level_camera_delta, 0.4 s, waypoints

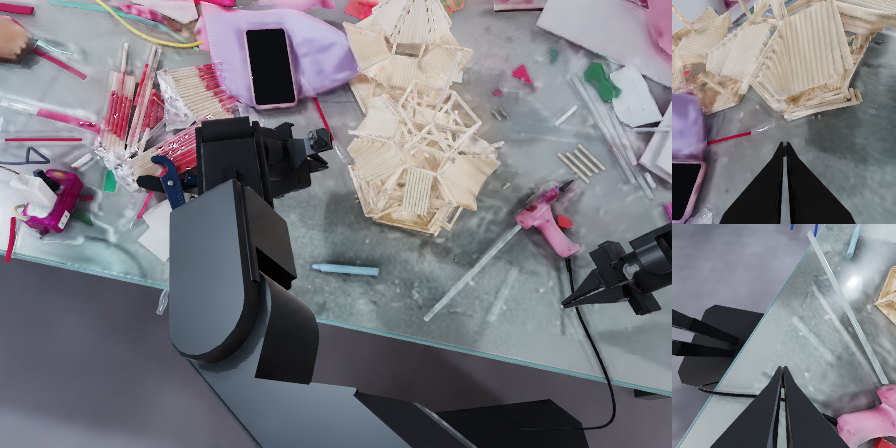R 373 633 185, -60 78 -20, -31 1 95, 3. L 8 643 411, 71 62 32, 18 28 -94, 3. Camera 699, 5 90 43, 100 -5 0

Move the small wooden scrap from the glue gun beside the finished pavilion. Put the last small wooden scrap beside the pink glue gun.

R527470612502547503497 L513449409494494501497
